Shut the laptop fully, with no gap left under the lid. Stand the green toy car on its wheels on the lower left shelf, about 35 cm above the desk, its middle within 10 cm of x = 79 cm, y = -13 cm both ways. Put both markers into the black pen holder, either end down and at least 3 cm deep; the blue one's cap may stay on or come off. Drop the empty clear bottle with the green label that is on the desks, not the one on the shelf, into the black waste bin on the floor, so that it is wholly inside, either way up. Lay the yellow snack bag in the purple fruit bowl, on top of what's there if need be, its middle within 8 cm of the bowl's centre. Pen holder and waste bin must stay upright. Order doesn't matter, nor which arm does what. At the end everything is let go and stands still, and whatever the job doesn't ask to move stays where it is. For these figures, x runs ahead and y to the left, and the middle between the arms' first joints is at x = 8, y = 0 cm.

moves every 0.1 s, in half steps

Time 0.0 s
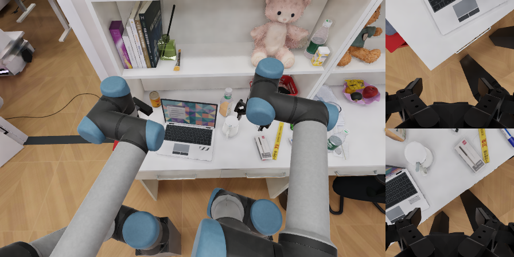C557 R553674365501600502580500440085 L438678350498600497581500441085

L507500510502498498500
L515500523504496498500
L533502552510492497500
L548504575516488495500
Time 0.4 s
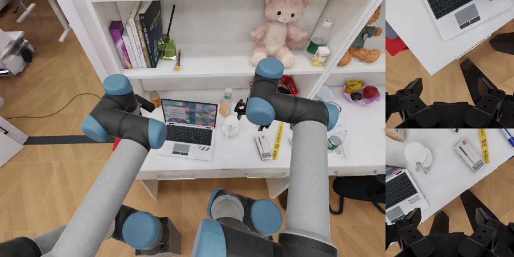C557 R553674365501600502580500440085 L441678356499600501583501444085

L567506604523482491500
L576506616525480489500
L581508627525480489500
L581510627525480489500
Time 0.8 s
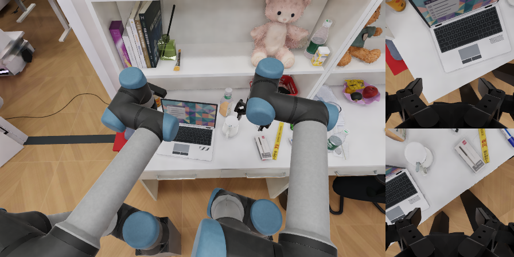C557 R553674365501600502580500440085 L455678377505598517589504454085

L581514627527478489500
L581518627527478487500
L581522627527478487500
L579526626527480489500
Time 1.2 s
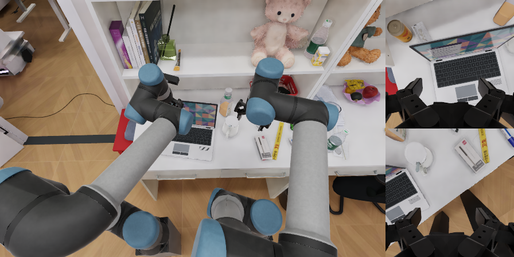C557 R553674365501600502580500440085 L470681401509593535595503468085

L579530624527478489500
L580532622527480489500
L572530610523480489500
L563526598519484491500
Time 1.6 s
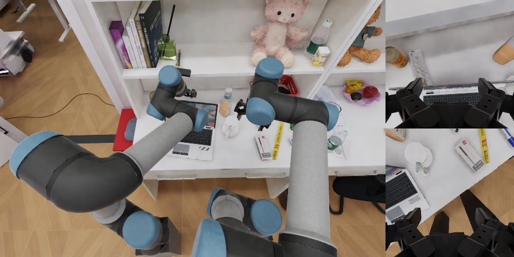C557 R553674365501600502580500440085 L483686422509586550598501480085

L542520566512488495500
L530514544508492496500
L513508517
L506504508
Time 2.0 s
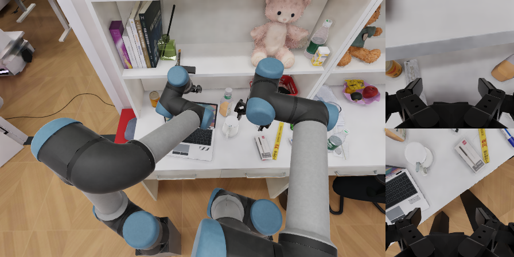C557 R553674366501600502580500440085 L488688430509583555599500485085

hold
hold
L500504498
L500504498
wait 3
L500516500
L500528500
L500552496
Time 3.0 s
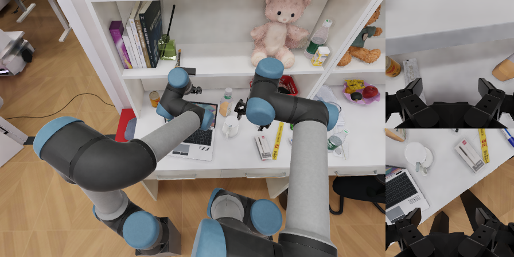C557 R553674366501600502580500440085 L488691430508583555599500485085

L498566492
L494556466498500502500
L491534441
L487516409492502502500
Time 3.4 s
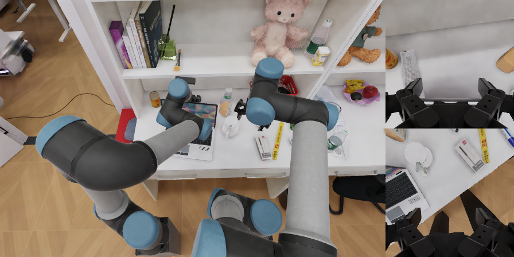C557 R553674366501600502580500440085 L487700423508584554599501485085

L484516393488500501500
L482524383482500501500
L482532383482500503500
L482544391480500503500
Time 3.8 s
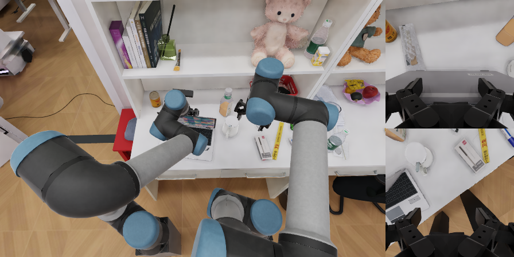C557 R553674366501600502580500440085 L484705403507589545599500485085

L484554393480500503500
L485568403480500503500
L487576407480500503500
L488588421480500503500
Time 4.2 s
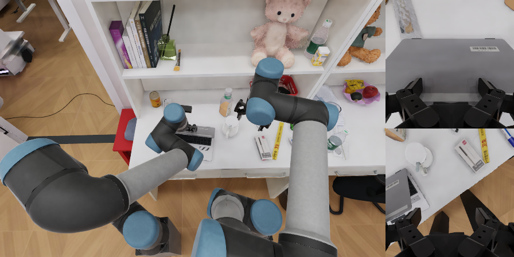C557 R553674366501600502580500440085 L481718385505594533599500485085

L490596427478500503500
L491604443478500503500
L492608454480500503500
L494598470482500503500
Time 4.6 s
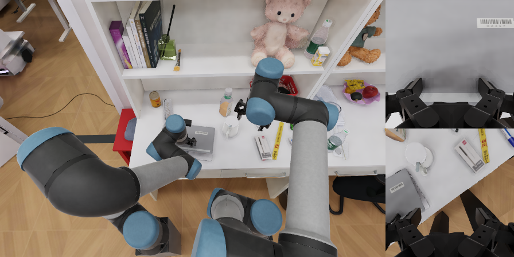C557 R553674366501600502580500440085 L480736375503598520599500485085

L495586478484500503500
L499554490488500501500
L500532494
L500512500
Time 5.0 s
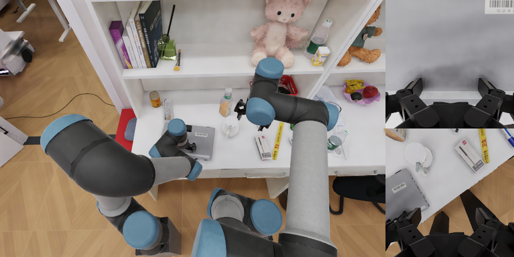C557 R553674366501600502580500440085 L479746373502599514599500485085

L498510500
L498508500
L500508500
L500506500
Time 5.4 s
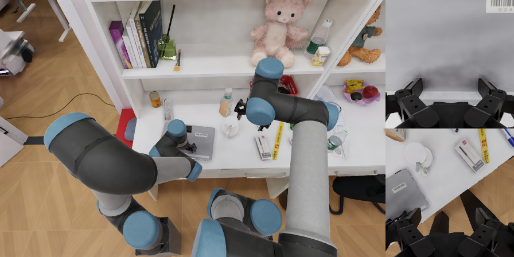C557 R553674366501600502580500440085 L479747373502599514599500485085

L500506500
hold
hold
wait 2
R512504505502498500500 L498486498
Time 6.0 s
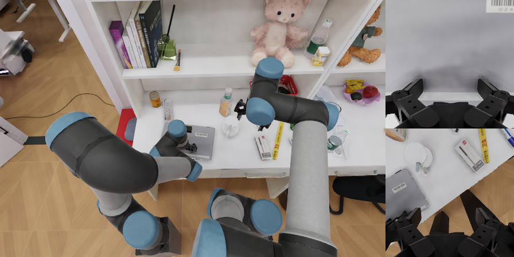C557 R553674366501600502580500440085 L479747373502599514599500485085

R523508511504496498500 L498472498
R555520527508492496500 L498430498
R576530538510490495500 L498400500
R607542552514486495500 L477366489498508500500
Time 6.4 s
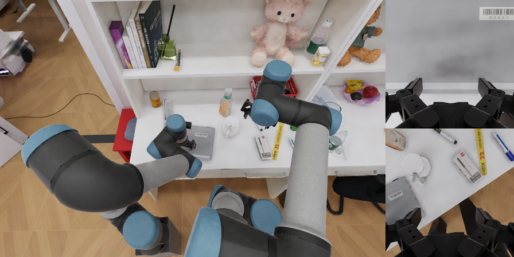C557 R563677371503600507583502444085 L478735372502599513599500484085

R619548556516482493500 L455358478496516502500
R629554561518480493500 L426360462492526504500
R629556561519480491500 L414370455492530504500
R627562561518482493500 L403378449490532503500
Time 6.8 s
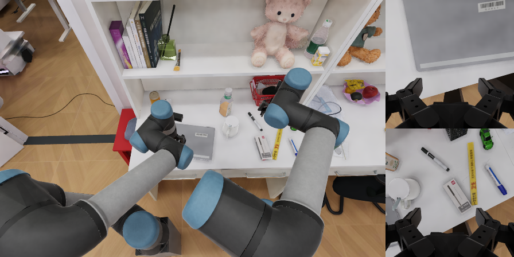C557 R586687382506598519589503455085 L465711365501600507595502469085

R625566561518482493500 L403380447492532504500
R621572559518482493492 L403380447490532503500
R619576556519480491492 L403380447490532503500
R615582554517480491487 L412390453490530503500
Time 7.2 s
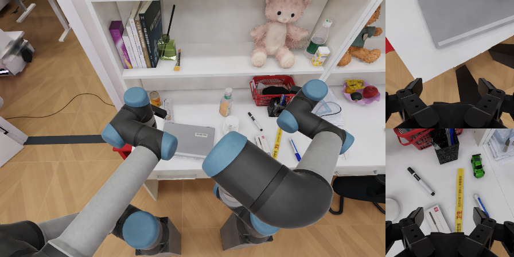C557 R608700393508595531594503467077 L448690356499600500587501451085

R615584556516480493495 L420400458494526504500
R613588556518482493489 L443430471496518502500
R613588554518482493494 L461450480498512500500
R605592552518482493490 L482478491
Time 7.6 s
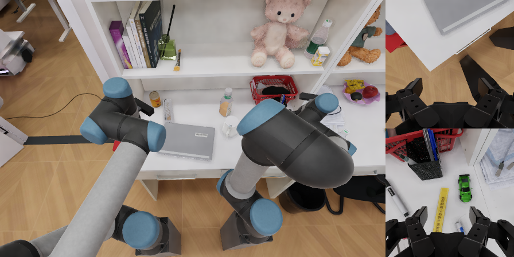C557 R629715403508590543598502478066 L438679350498600497581500441085

R599596551516482493495 L492488498
R570596544512488495494
R546592537506494496500
R519568523
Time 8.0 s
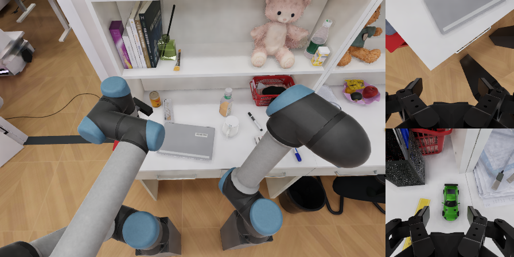C557 R640732410508587549599500485060 L438678350498600497581500441085

R511548517
R504520508
R502508506
hold
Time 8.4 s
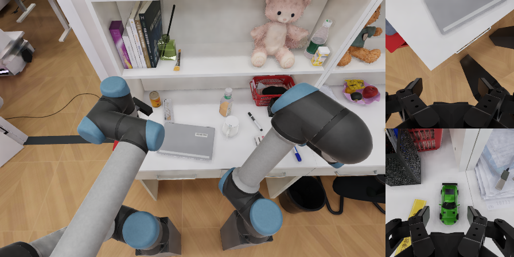C557 R641737411508587549599500485060 L438678350498600497581500441085

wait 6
R502510502
R502520506
R503540512500502500500
R503552516
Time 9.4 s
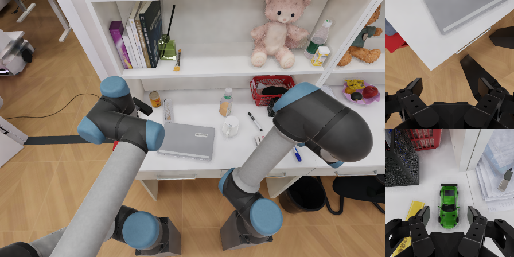C557 R641741413508587549599500485060 L438678350498600497581500441085

R503548514500504500500
R503536510
R502516504500502500485
R500508502500500500485
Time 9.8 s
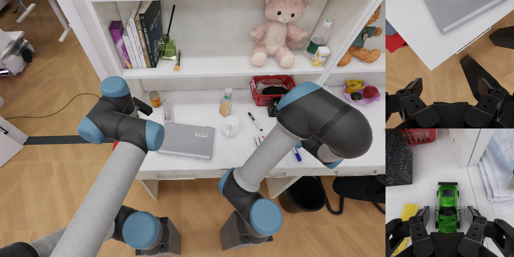C557 R642747415509587549599500483052 L438678350498600497581500441085

R500500500500500500460
R500498500500500500460
R500498500500500500460
R498500498500500502466
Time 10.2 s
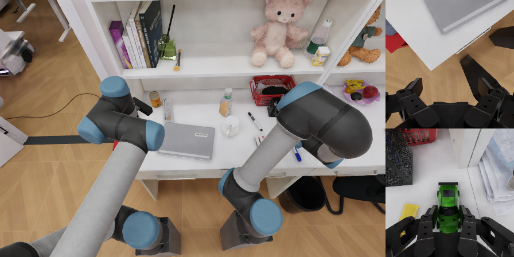C557 R642747415509587549599500483034 L438678350498600497581500441085

R500498500500500500466
R500498500500500500466
R500500500
hold
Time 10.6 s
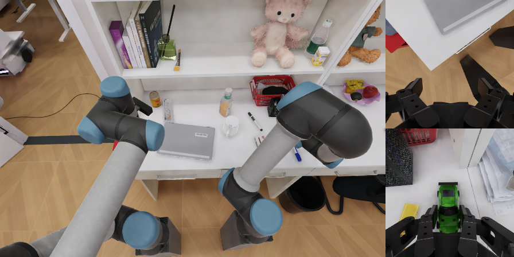C557 R642747415509587549599500483034 L438678350498600497581500441085

hold
R498486496
R498474492
R495438484
R491414479
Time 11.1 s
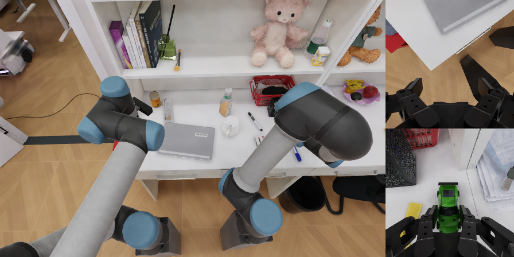C557 R641740413508587549599500483034 L438678350498600497581500441085

R463388480500502500490
R437382485500504500490
R406384493500506500490
R396390498500506500490
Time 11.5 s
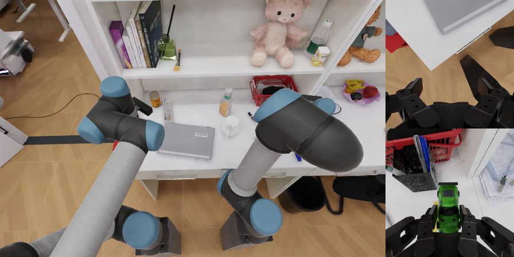C557 R630719411510587549598500481034 L438678350498600497581500441085

R388396502500506500490
R388396502500506500490
R386396502500508500490
R388396502500508500490
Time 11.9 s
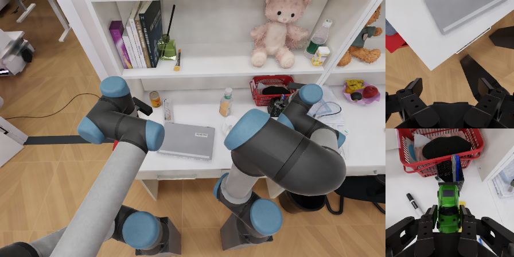C557 R609701411512587548597500476034 L438678350498600497581500441085

R388394504500508500490
R390392504502506500490
R388392504502506500490
R390392504502506500490
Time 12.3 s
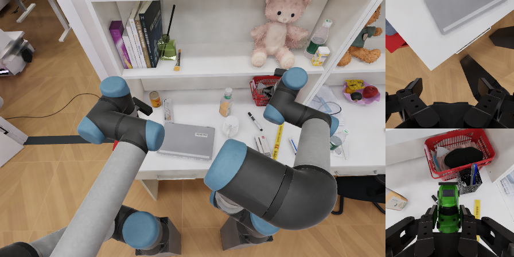C557 R589682412513587548596501472034 L438678350498600497581500441085

R390392504500508498490
R390392504500508498490
R387394508500508498490
R385396512500506500490
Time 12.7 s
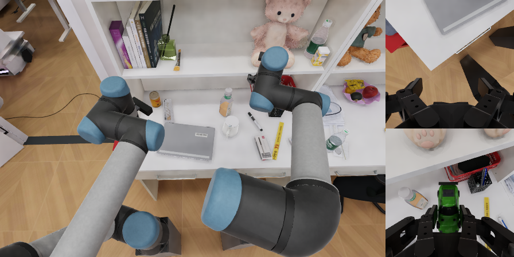C557 R569663413516587547595500468034 L438678350498600497581500441085

R382408532500508500490
R379422546500508500490
R380448574502508500490
R383466586502508500490
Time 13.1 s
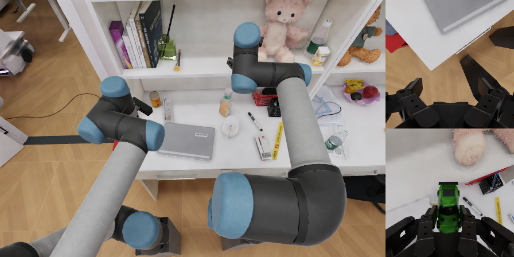C557 R547650422518587547593500463034 L438678350498600497581500441085

R390490606500508500490
R396502613500508500490
R408516609
R419520600500506500490
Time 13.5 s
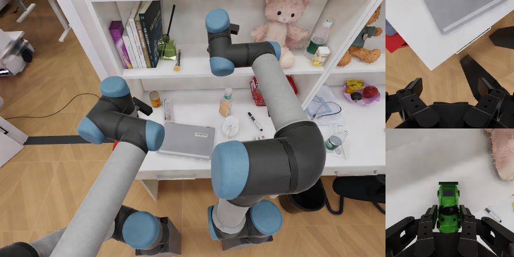C557 R529650441520586546591500459034 L438678350498600497581500441085

R446534571
R469546550
R491548524
R495540516
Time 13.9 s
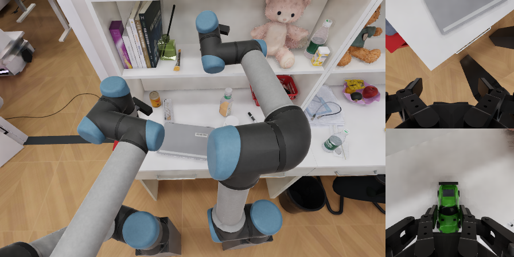C557 R524657449521587545591500458034 L438678350498600497581500441085

R498524506
R498514504
R498506502
R500506502
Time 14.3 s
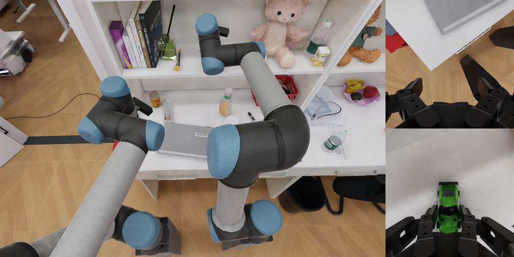C557 R524659450521587545591500458034 L438678350498600497581500441085

hold
hold
hold
hold
R500500500500500500526
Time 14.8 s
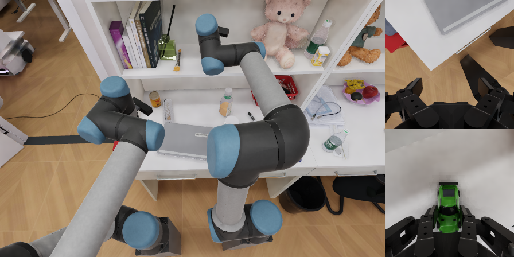C557 R524660450521587545591500458034 L438678350498600497581500441085

R500498500500500500526
R500498500500500500526
R500498500500500500519
R500498500500500500507
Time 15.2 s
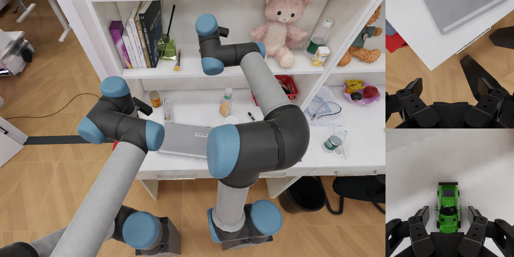C557 R524660450521587545591500458060 L438678350498600497581500441085

hold
hold
R496486494
R495476488
R494454470500498500500
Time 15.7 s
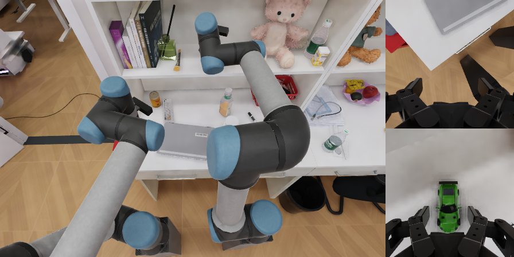C557 R523658449521587545591500458060 L438678350498600497581500441085

R496442456502496500500
R522446429504488500500
R547464410504482500500
R576484392504476500500
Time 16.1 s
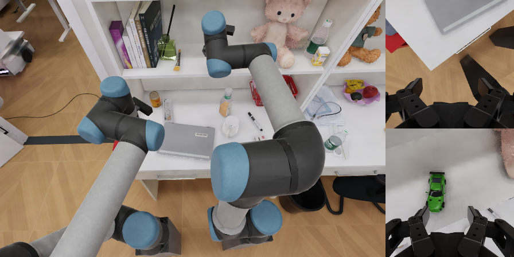C557 R528650436518586548594500465060 L438678350498600497581500441085

R586492384506472500500
R600518393506468500500
R605538404506466500500
R606574436506468500500
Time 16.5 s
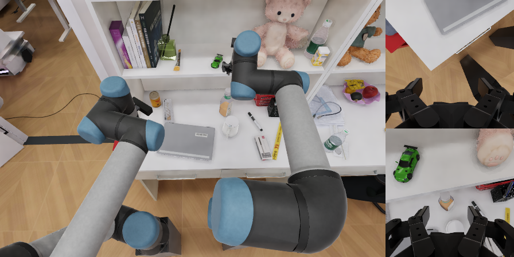C557 R546655418507585553599501484060 L438678350498600497581500441085

R603592455506468500500
R595612479506470500500
R591618487506470500500
R584626495506472500500
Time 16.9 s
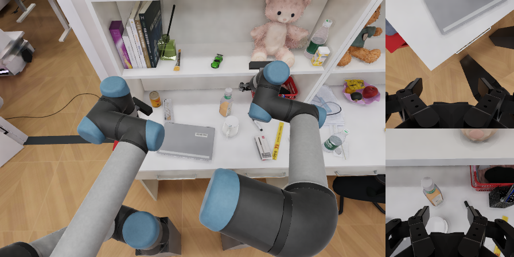C557 R563674414497583556600502503060 L438678350498600497581500441085

R580628494506472500500
R576630494506472500492
R574632494504472500492
R572634496504470498487
